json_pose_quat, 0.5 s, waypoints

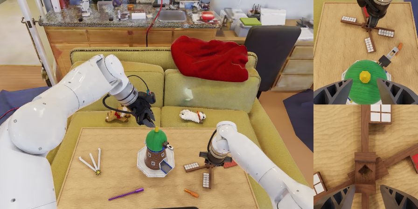R 505 -298 63, 19 -5 -98, -26 -97 0, 34. L 541 -4 349, -2 -53 -85, -100 3 0, 29. Camera -36 18 979, 73 -5 -68, -5 -100 2
{"right": {"position": [0.505, -0.298, 0.063], "rotation": [0.011, 0.987, -0.128, 0.095], "gripper": 0.034}, "left": {"position": [0.541, -0.004, 0.349], "rotation": [0.198, 0.667, -0.691, 0.193], "gripper": 0.029}}

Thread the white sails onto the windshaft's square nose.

{"right": {"position": [0.508, -0.298, 0.048], "rotation": [0.010, 0.988, -0.127, 0.084], "gripper": 0.030}, "left": {"rotation": [0.196, 0.671, -0.688, 0.194]}}
